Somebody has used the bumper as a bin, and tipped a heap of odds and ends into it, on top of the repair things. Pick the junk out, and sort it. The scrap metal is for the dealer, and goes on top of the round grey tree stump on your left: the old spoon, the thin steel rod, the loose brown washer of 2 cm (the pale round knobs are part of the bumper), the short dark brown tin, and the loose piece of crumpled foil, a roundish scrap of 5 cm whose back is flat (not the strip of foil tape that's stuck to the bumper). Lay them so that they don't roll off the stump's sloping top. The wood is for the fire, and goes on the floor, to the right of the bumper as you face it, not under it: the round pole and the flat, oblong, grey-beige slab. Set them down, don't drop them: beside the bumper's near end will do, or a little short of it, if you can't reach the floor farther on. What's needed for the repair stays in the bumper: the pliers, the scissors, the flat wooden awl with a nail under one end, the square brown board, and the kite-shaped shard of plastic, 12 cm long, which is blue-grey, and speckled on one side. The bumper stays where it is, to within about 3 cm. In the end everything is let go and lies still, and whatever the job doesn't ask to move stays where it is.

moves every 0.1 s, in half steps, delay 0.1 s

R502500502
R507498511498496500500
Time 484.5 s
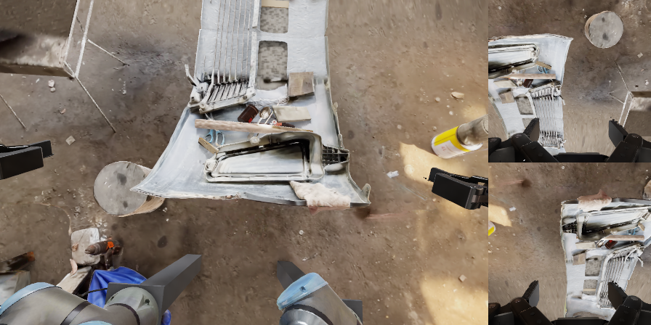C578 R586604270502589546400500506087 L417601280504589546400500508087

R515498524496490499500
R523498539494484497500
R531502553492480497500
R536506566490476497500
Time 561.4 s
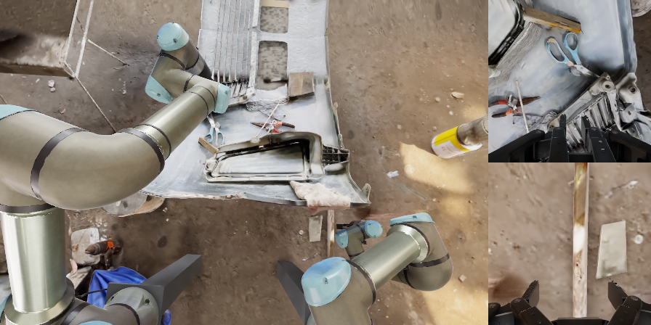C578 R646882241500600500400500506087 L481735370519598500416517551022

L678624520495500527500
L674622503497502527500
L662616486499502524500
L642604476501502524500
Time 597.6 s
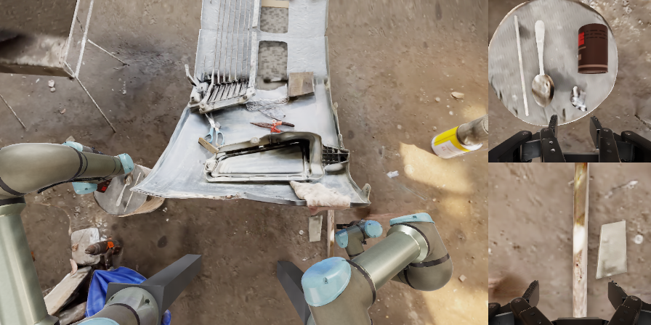C578 R646882241500600500400500506087 L346811317501600504410499543044

L581408550497478488493
L579410551497478488492
L581408550499478488500
L581410550497478490500
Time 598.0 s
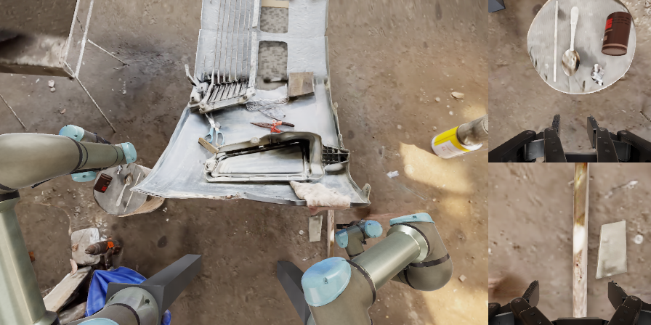C578 R646882241500600500400500506087 L360795326508600502405507530036

L585410548497478490500
L584412546497478490495
L586410544499478488495
L588412542499480488493
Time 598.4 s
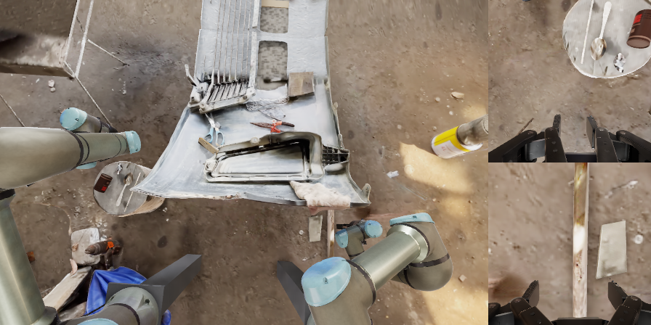C578 R646882241500600500400500506087 L376779334514599502402514516031

L590412539499480490500
L591414537497482492500
L593412535497484492500
L595414533499484492500
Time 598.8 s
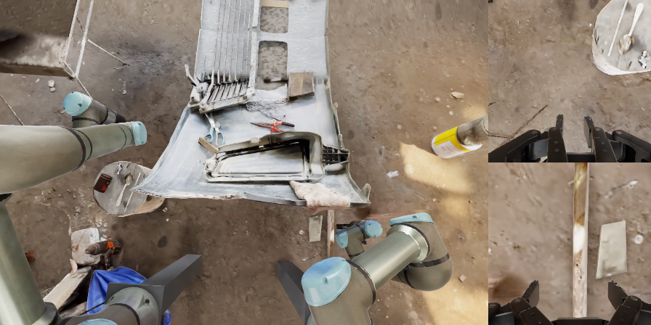C578 R646882241500600500400500506087 L393764341520598502402520504029

L594414531499484492500
L596416528499484492500
L598416526497486492500
L600418524499486492500
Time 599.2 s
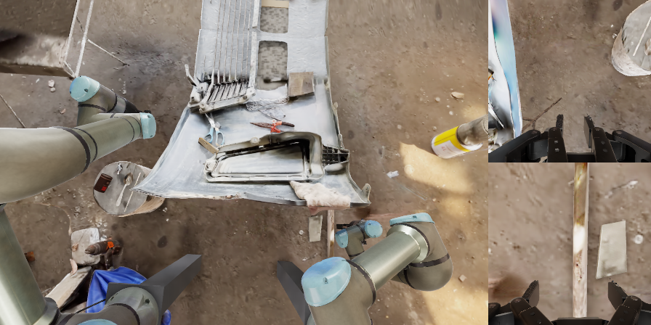C578 R646882241500600500400500506087 L410749346525597503403525494029

L600418524499486492500
L600418524499484492500
L600418524497484492500
L600418524497484492500
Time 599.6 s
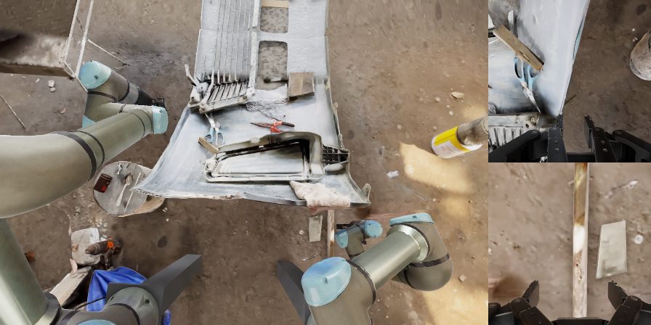C578 R646882241500600500400500506087 L428735350529596505406529484029

L598416526499486492500
L592422523499486494500
L585428522499488494500
L566444516500490496500
